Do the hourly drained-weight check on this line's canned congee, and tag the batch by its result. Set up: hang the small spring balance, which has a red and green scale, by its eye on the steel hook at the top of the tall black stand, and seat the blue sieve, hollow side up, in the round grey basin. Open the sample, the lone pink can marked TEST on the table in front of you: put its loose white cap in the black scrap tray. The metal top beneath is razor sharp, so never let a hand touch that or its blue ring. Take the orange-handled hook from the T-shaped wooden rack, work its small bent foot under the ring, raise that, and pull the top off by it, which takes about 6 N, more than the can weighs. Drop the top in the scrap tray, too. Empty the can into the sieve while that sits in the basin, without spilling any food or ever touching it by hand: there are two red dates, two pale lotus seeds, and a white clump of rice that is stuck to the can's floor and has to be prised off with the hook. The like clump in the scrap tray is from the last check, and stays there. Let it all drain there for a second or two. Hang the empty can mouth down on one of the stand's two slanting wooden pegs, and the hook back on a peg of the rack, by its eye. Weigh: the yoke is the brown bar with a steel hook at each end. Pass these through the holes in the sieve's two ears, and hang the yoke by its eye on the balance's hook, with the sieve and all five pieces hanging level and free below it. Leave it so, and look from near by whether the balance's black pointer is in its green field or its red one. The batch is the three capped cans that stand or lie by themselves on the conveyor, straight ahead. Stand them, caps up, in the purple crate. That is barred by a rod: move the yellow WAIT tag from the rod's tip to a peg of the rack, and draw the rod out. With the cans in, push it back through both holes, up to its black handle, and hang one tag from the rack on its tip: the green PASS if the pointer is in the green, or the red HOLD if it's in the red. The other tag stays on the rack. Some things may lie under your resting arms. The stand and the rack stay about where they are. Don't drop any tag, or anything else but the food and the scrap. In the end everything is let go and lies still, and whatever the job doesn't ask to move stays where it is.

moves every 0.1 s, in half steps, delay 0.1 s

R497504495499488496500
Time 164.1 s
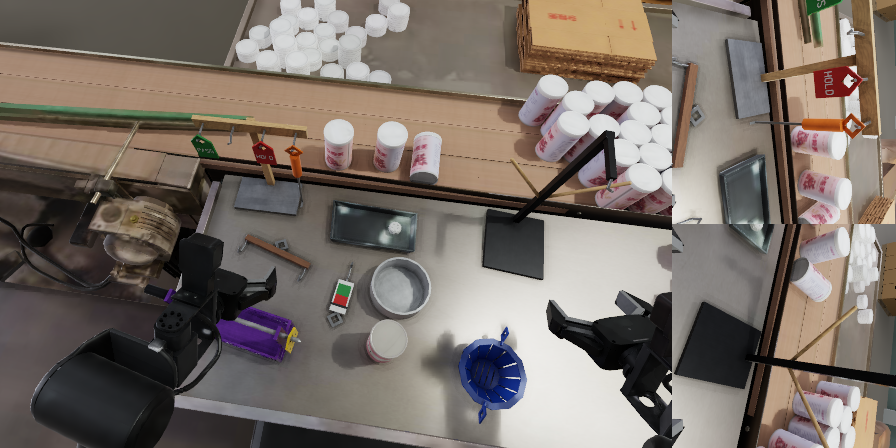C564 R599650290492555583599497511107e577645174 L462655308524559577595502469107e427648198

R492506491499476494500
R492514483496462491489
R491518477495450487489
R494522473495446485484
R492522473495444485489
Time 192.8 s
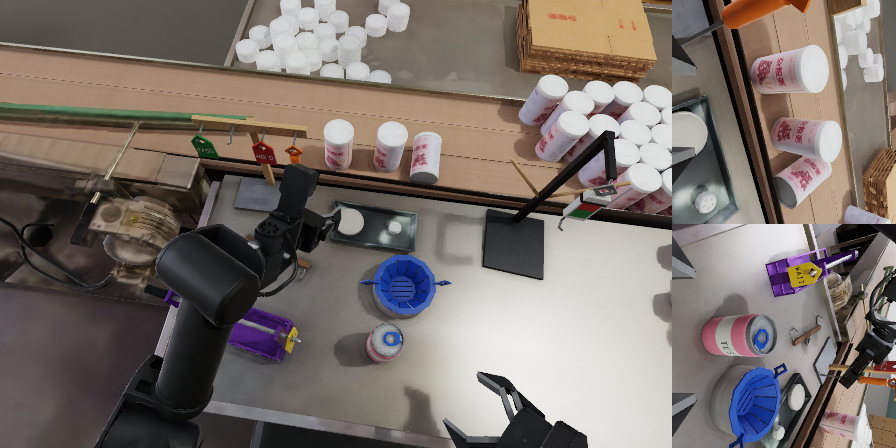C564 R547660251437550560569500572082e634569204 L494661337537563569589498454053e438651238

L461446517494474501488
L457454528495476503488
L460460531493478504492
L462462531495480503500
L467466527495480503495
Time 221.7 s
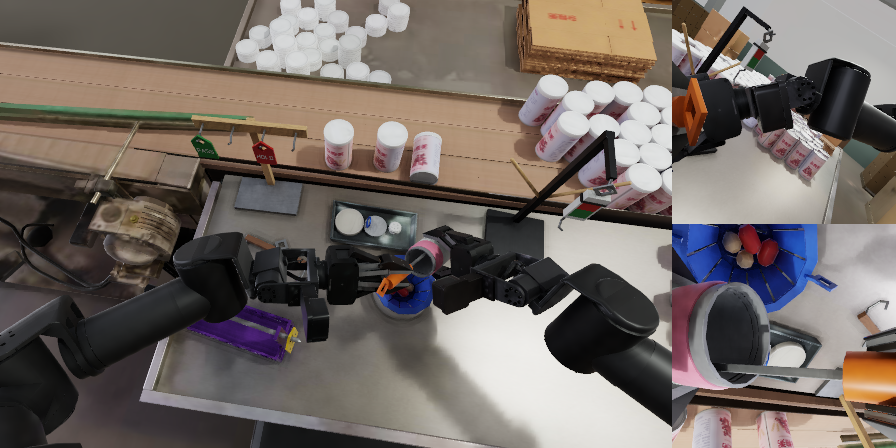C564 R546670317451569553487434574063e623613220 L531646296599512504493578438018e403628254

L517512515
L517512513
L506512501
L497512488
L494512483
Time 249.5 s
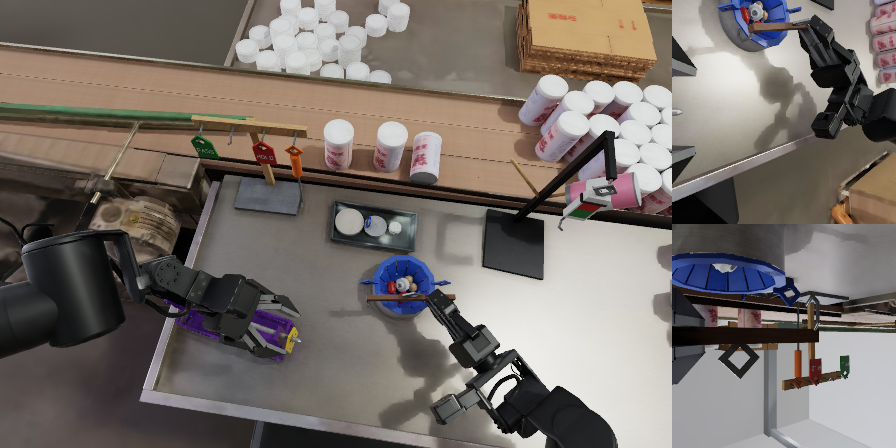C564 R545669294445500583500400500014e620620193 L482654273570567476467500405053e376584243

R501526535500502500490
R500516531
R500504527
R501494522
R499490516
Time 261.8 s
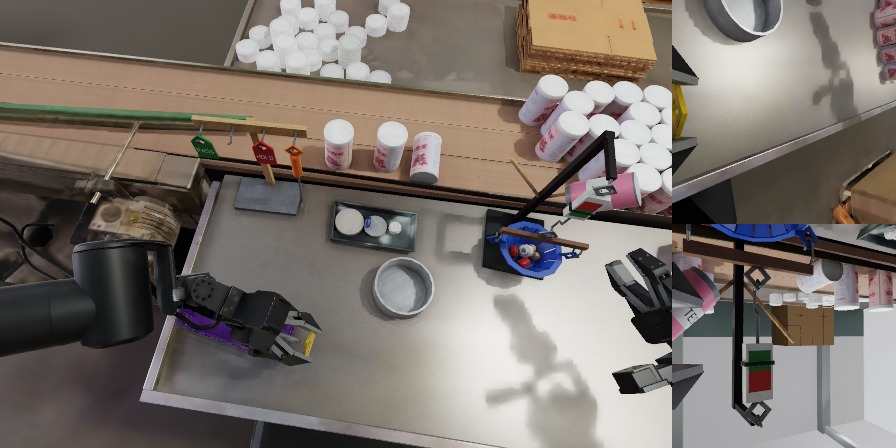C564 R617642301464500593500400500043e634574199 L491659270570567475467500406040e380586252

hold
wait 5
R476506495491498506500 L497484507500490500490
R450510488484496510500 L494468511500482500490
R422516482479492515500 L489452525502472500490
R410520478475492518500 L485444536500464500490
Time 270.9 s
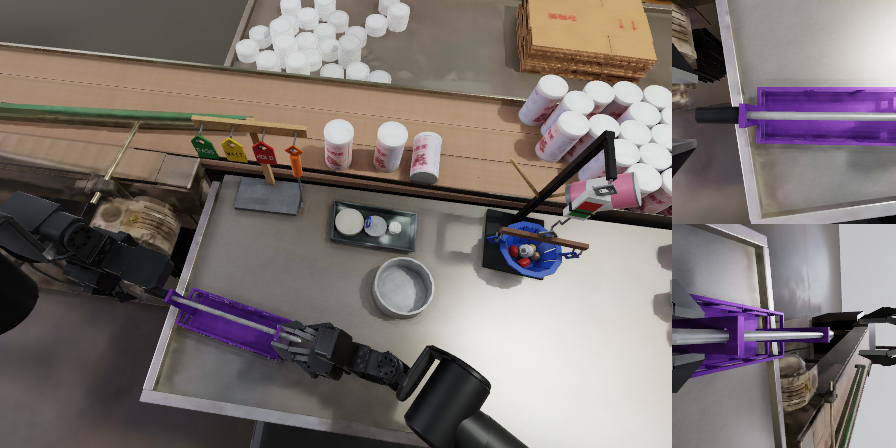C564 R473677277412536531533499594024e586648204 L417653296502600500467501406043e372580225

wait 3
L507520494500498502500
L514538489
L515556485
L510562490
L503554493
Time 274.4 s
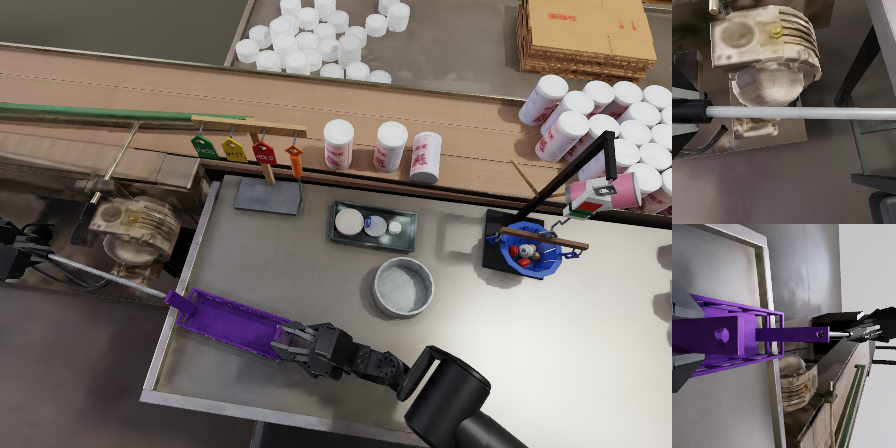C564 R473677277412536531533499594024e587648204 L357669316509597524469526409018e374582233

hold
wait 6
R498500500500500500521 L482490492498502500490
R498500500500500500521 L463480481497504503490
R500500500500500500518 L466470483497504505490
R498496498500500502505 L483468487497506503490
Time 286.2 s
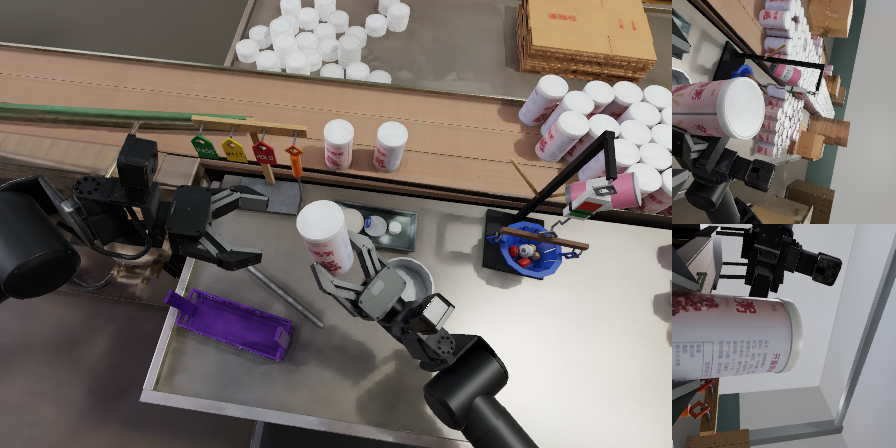C564 R496635303427466559563500578064e583649200 L478619304597523496500483401083e375584240

R496510499 L500504500
hold
R498498498
R498498498
R498498498
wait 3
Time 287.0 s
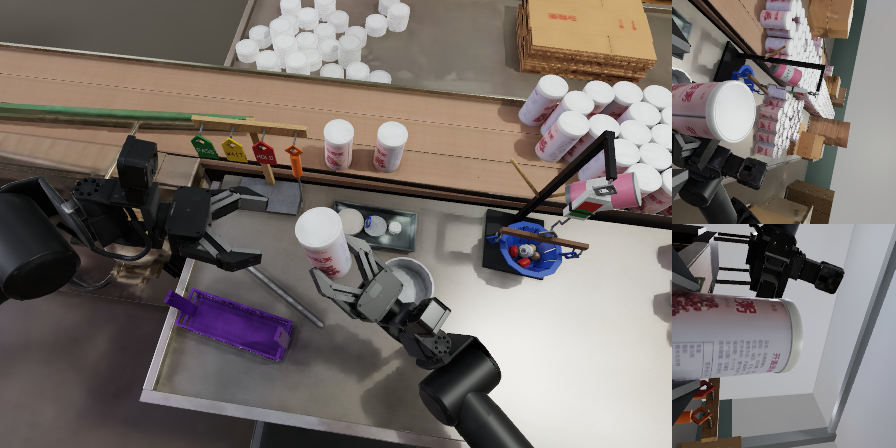C564 R495636303427466559563500578064e581649201 L478619304597523496500483402083e376584241

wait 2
L520504498
L540510498
L558512494
L558512494
L546506494
L536506496
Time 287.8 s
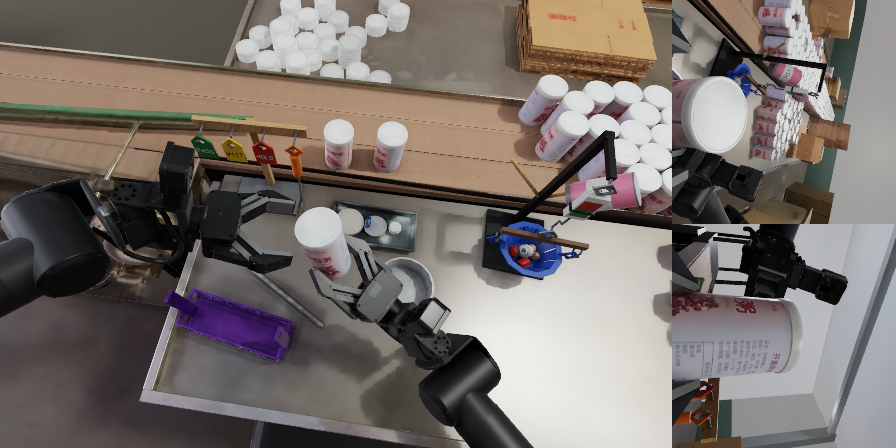C564 R495636303427466559563500578064e581649201 L490622304597523497501482402083e378589246

L532504497
L528504496
L522502497
L516502497
L514502497
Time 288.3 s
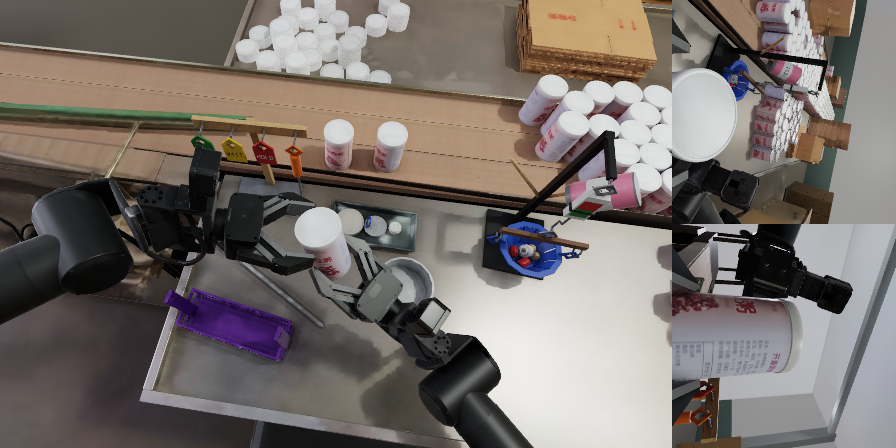C564 R495636303427466559563500578064e581649201 L496624304597523497501482402083e380592249

L514502497
L514502497
L514500497
L514500497
L510500498
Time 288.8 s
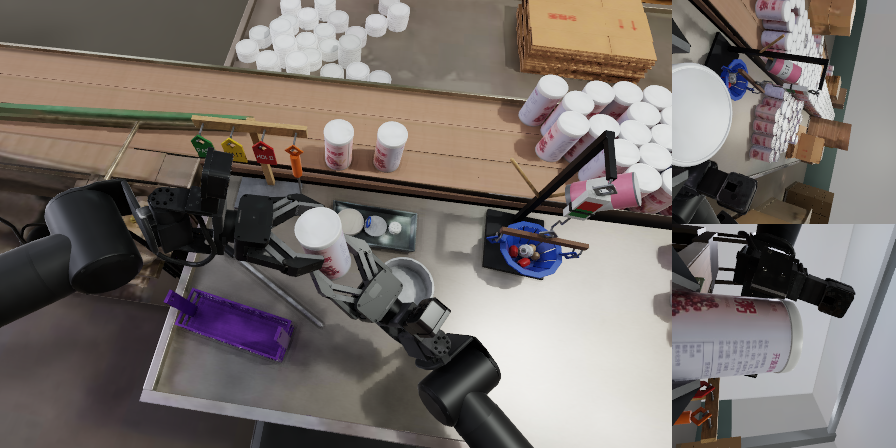C564 R495636303427466559563500578064e581649201 L499624303597523497501482402083e381594251

L504500499502502500460
L500500500502502500460
L500498500500500500460
L500500500500500500460
L500500500500500500460
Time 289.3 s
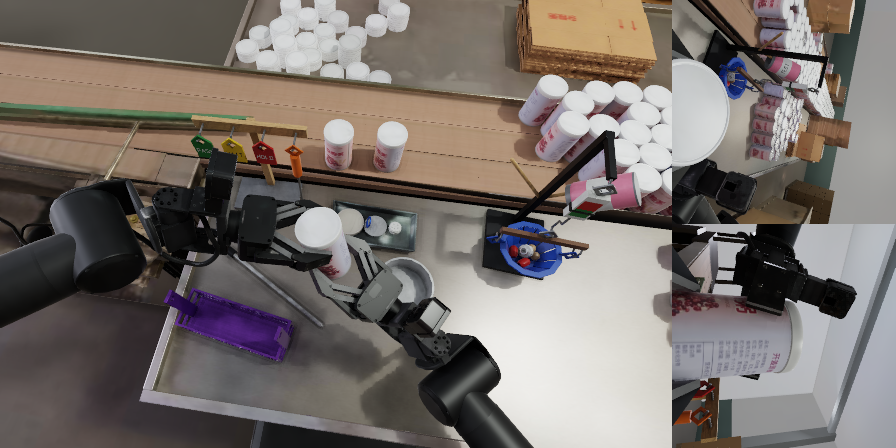C564 R495636303427466559563500578064e581649201 L500624303597522496500483401064e381594251

L500500500500500500460
hold
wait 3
R498500498500500500520
R498500498500500500520
R500502500500500500517
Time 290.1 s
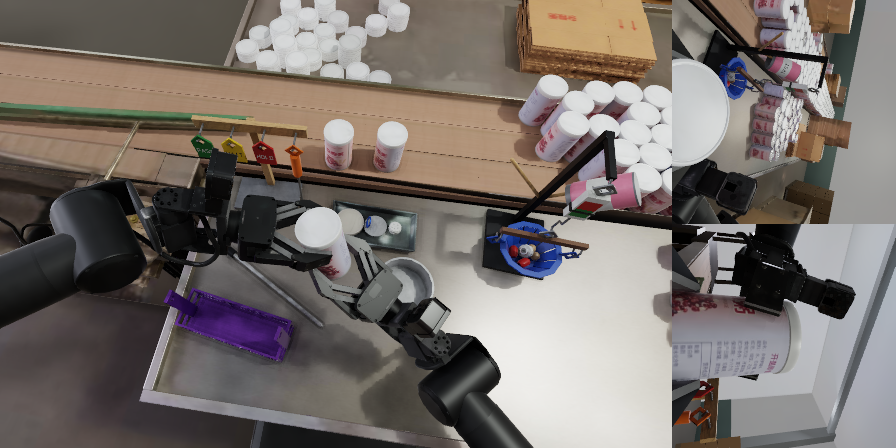C564 R495635303427464558562500578077e581649201 L500625303597523496500482402064e381594251

R500510502498500498505 L500496500
R500510502 L500496500
R500510502 L500496500
R500510502 L500496500
R500512502 L500496500
R500512502 L500496500
R515514493
R527520482
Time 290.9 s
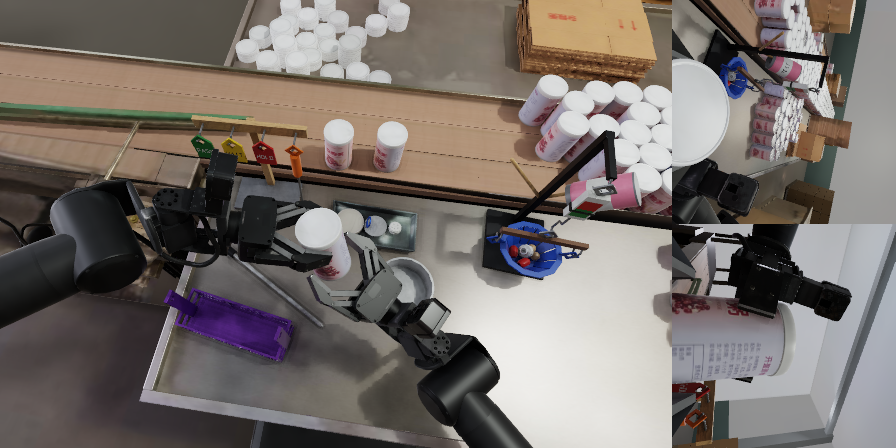C564 R495635302427464558562500578082e582649200 L500625303597523496500483402064e381594251

R543528470
R549530463
R546530468 L487510495501494504490
R537526474 L471522490503488505490
R538524488492502490500 L450542478504480511490
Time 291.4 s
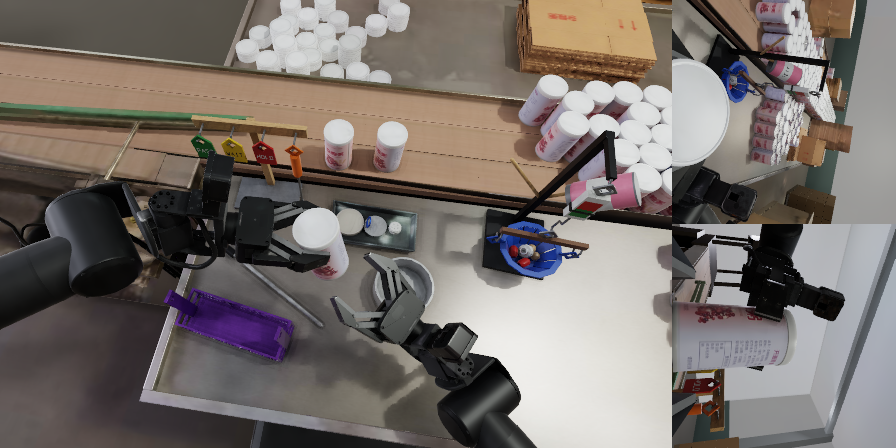C564 R505640294427464558562500578082e591645194 L497626303597524501505485401064e379591247

R543526499486502483500 L434558469505474513490
R566526504478502472500 L416570461506468517490
R583532505469500462500 L406582455504462520490
R601534503466500454500e611406483 L401584449504464518490
R607536502465500450500e603396492 L403586447503468516490
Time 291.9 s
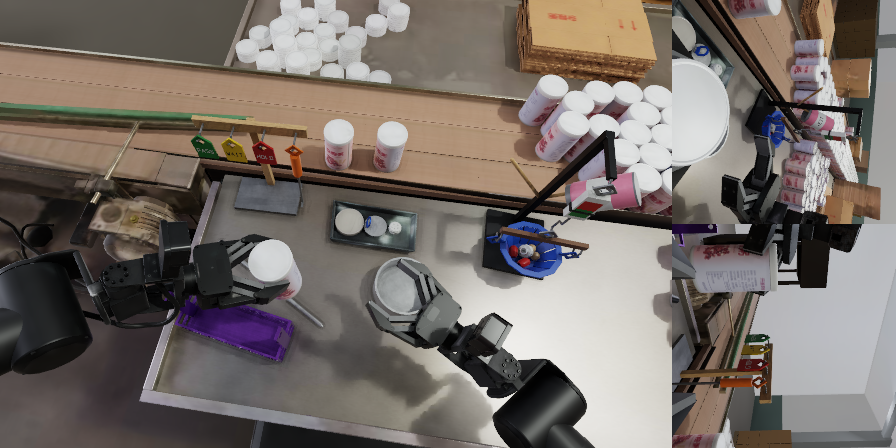C564 R523648295422500563563501578082e609631191 L476642295587536532536496407064e373579232

R602534501466500454500 L406582451501478512490
R595530502468500456500 L410578454497486507490
R572524503476500466500 L425564467497492505490
R554514505486500474500 L445552471
R529510502493500487500 L472526485
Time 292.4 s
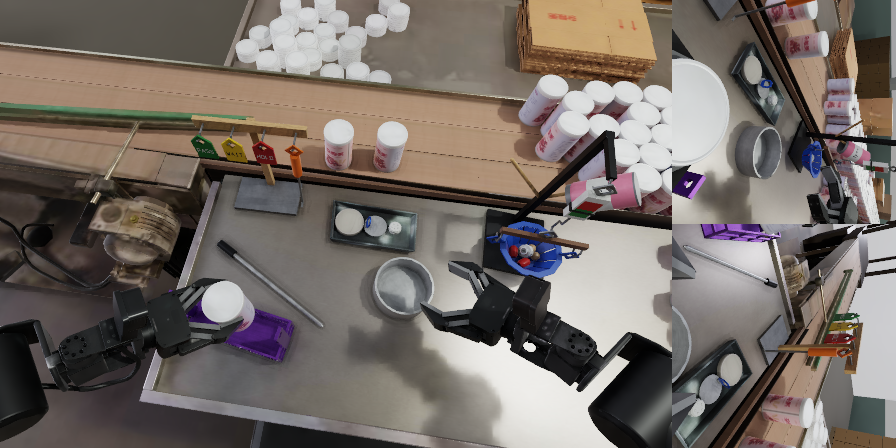C564 R542655295428538558563501578082e625612192 L457657287581541543547500412064e373573226

R513502503 L492512491
R504502501 L503502495
R506504501 L501502496
R506504501 L501502496
R506504501 L501502496
R506504501 L501504496
R506504501 L501504496e502498510
R504504501 L501502496
hold
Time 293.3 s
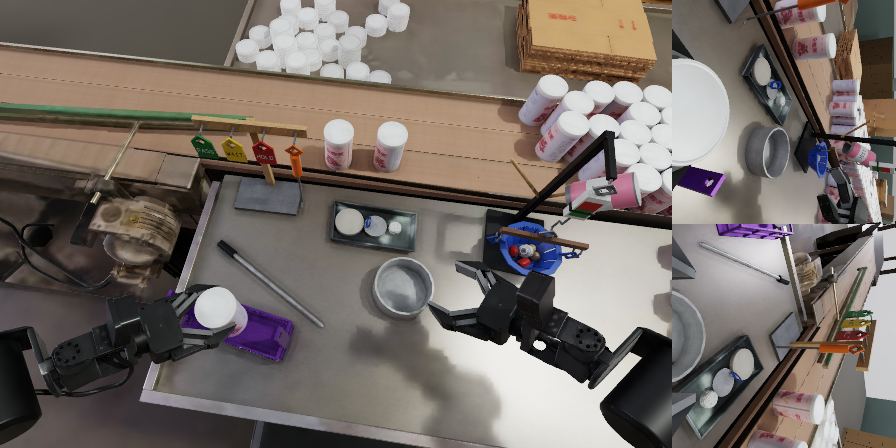C564 R544655295429541557563500578082e627608193 L455659286580541543547499412064e373573226

hold
hold
hold
L496500501501500496490
L492498500500500490490
L491514498499498494490
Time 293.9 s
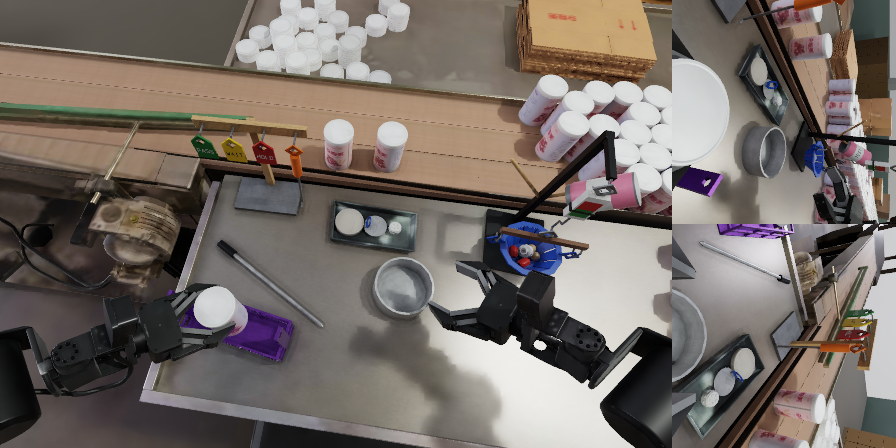C564 R545656295429541557563500578082e627608193 L454658286582538543547498412064e373574227

L495526497
L501528496
L502528498
L500538498
L500542498
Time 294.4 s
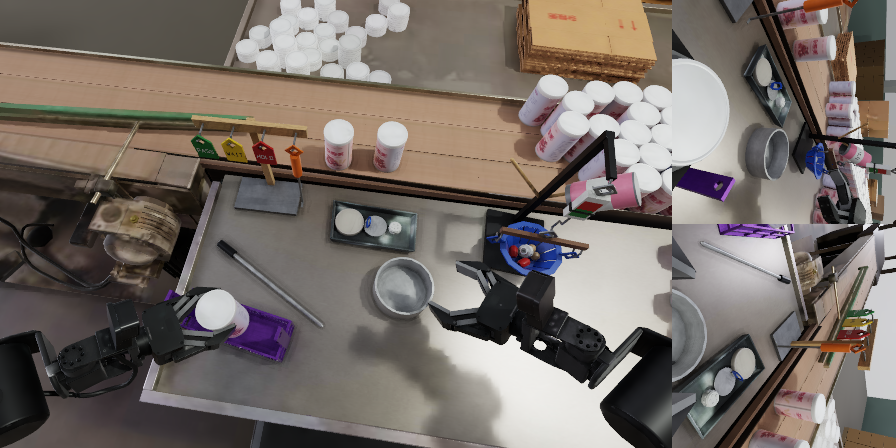C564 R545656295429542557563500578082e627608193 L454665286582537544548498412064e373580229

L499532496
L501526496
L500526498
L499524496
L500520498
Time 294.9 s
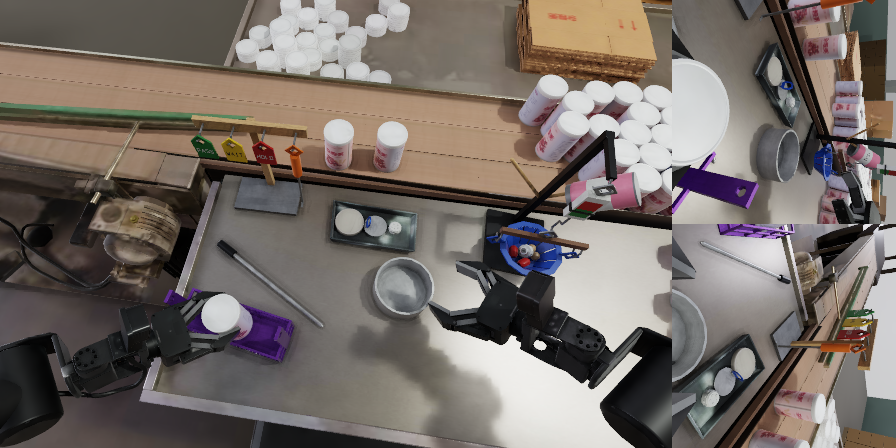C564 R545656295429542557563500578082e627608193 L454671286582538544548498412064e373585231

L502516498
L502514498
L499516496
L499516496
L499516496
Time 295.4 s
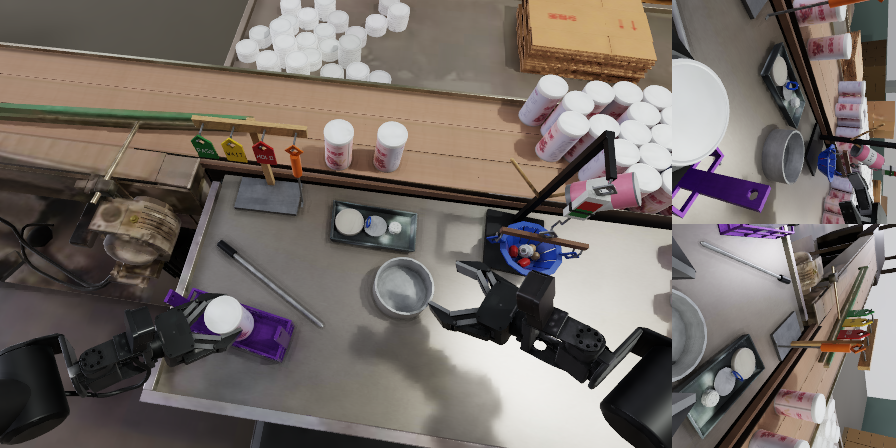C564 R545656295429542557563500578082e627608193 L454674286582538544548498412064e374588233

L502510498500502500515
L502506498500502500515
L499502496498500500513
L497506497
L497506497
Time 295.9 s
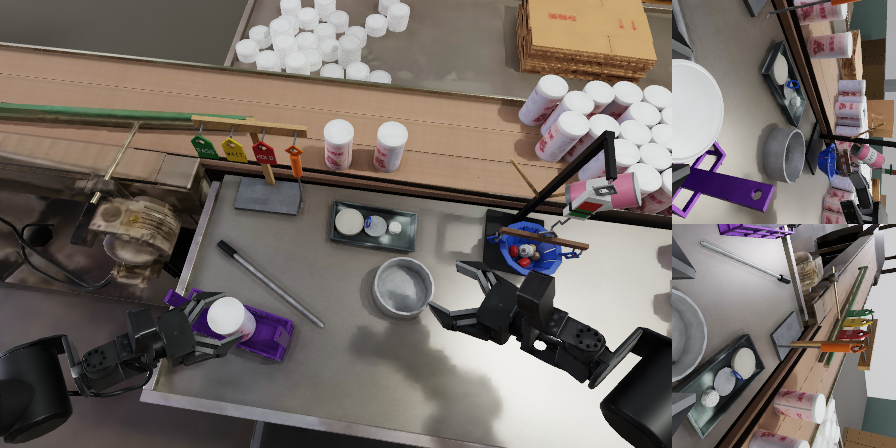C564 R545656295429542557563500578082e627608193 L455675286582537543548498412077e374589233

L497506497
L498506498
L496506499
L496506499
L498506498
L498506498
L496506499
L496506499
L498506498
L498506498
L498506498
L496506499
L496506499
L498504498
L498504498
L498504498
L498504498
L496478499
L496452499
L496426501
L498414500
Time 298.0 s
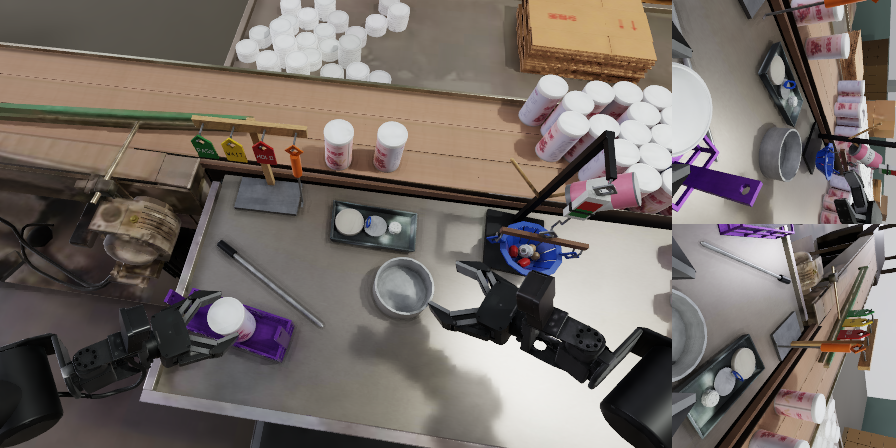C564 R545656295429542557563500578082e627608193 L454669286582538543548497412077e373584231

L512430516502494500500
L528450527502490500500
L557476547500482500500
L574492568500474500500
L599494579500472498500
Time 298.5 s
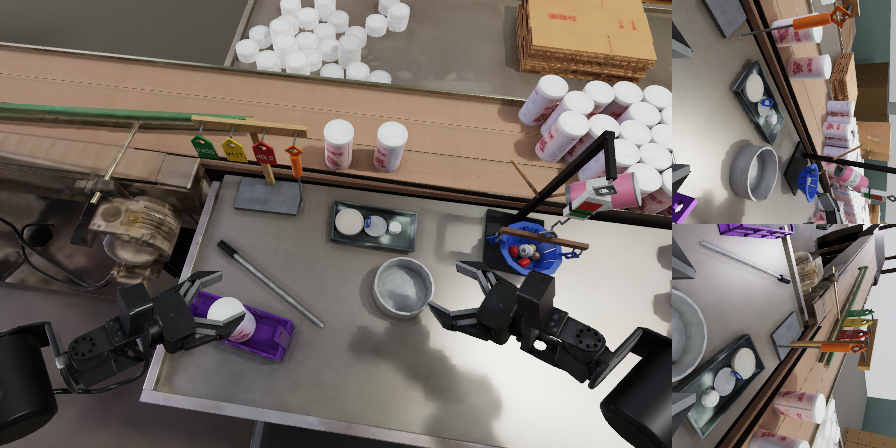C564 R545656295429542557563500578082e627608193 L460658294575540553558498419077e373578229

L606496586500470500500
L613494588502468500500
L611494589502468498500
L611494591502468498500
L604496596500466500500
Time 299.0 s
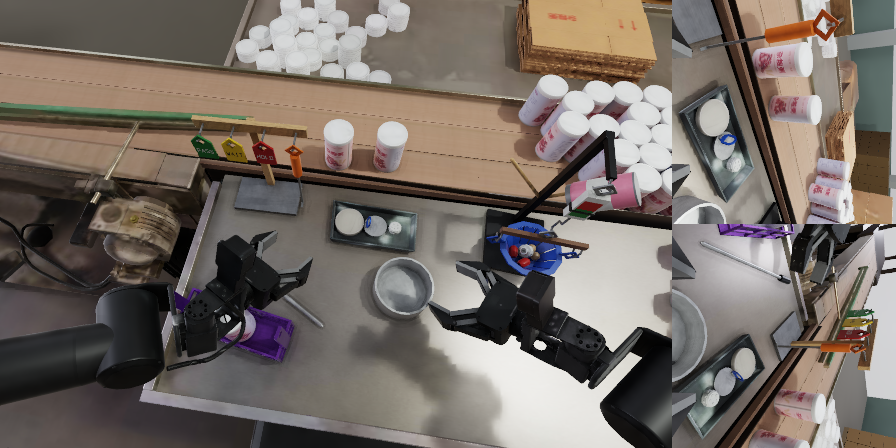C564 R545656295429542557563500578082e627608193 L487659319551541575583499444077e386605248

L599496602500466500500e613614572
L590496608502462500500e629604560
L562504618500456498500
L543506624498458500500
L510500623500460500500
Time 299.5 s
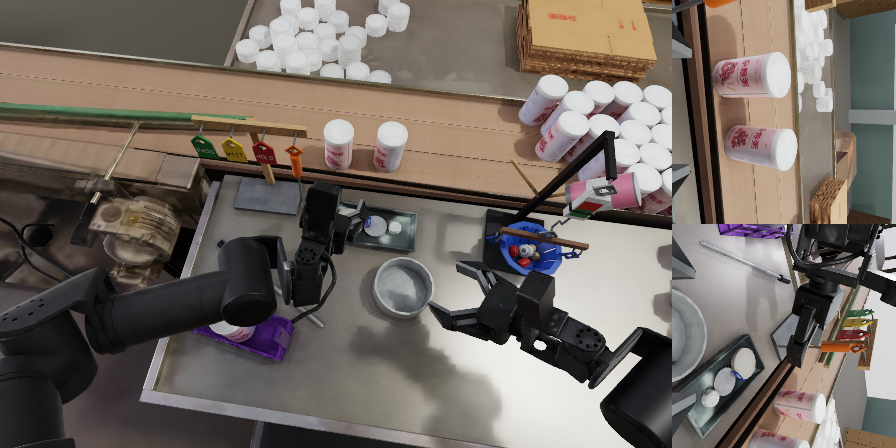C564 R545656295429542557563500578082e627608193 L505660344524542587596499473077e411626264

L487500611500464500500e584518527
L479504584498474502500e559512516
L484502561498480500500
L492500530500490500500
L498496511
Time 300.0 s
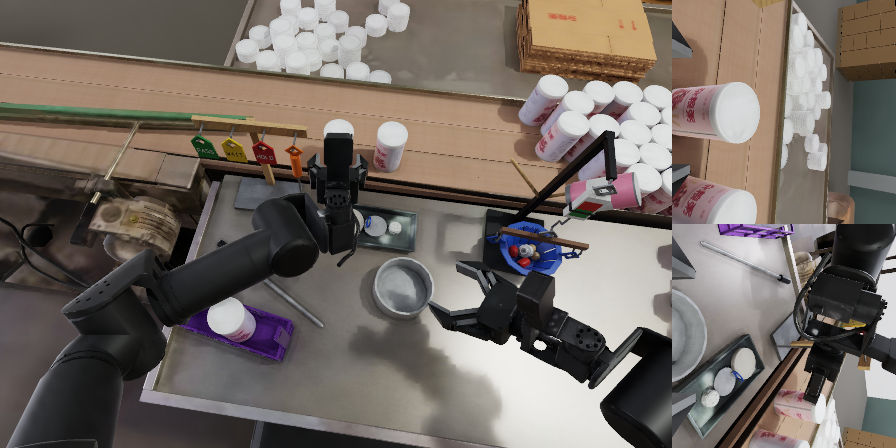C564 R545656295429542557563500578082e627608193 L502661366501543590600500498077e429630271

hold
hold
L502508520
L502516538
L503524554
L503528563
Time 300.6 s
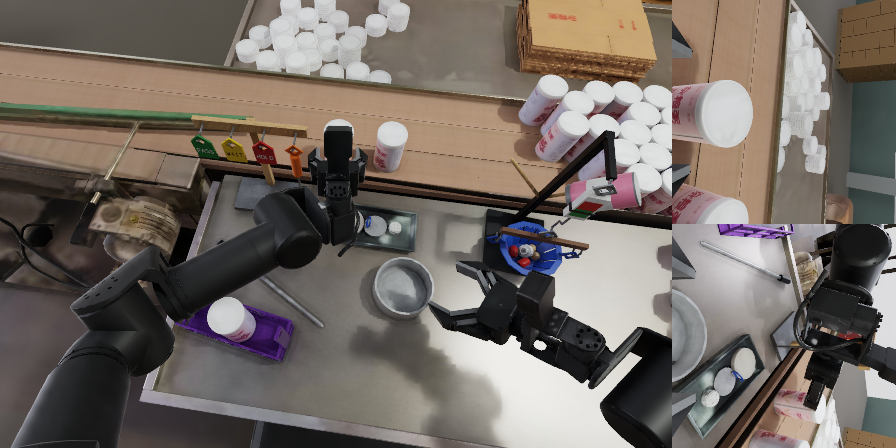C564 R545656295429542557563500578082e627608193 L503664373502543590600500498077e433629273

L503526561
L502524557
L503520544
L501516535
L502510518500500500460
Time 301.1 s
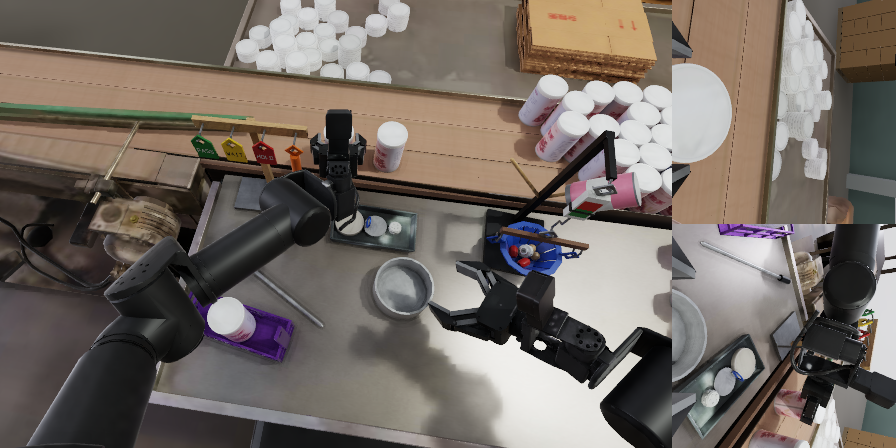C564 R545656295429542557563500578082e627608193 L503669386502543590600500498077e442627276

L501502506500500500460
L504500499500500500460
L502500498500500500460
L502500500500500500460
L502500500500500500460
